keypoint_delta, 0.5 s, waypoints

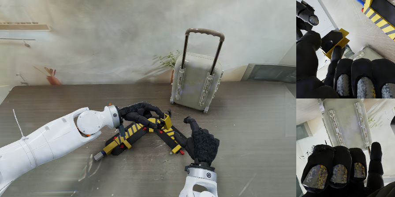R 111 528 329, -63 25 73, -65 35 -68, 42, tips -2 -134 202, 1 -182 195, 3 -134 103, 12 -132 88, 23 -131 82. L 23 531 356, 79 15 -60, 52 35 78, 31, tips -34 141 187, -32 177 183, -32 128 99, -19 132 92, -5 139 85. Camera 700, -2 74 67, 100 2 0

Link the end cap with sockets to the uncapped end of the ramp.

R500500500502499503497502497t500500500i500500500 L509501502486482476518503524t500500500i500500500l500500500
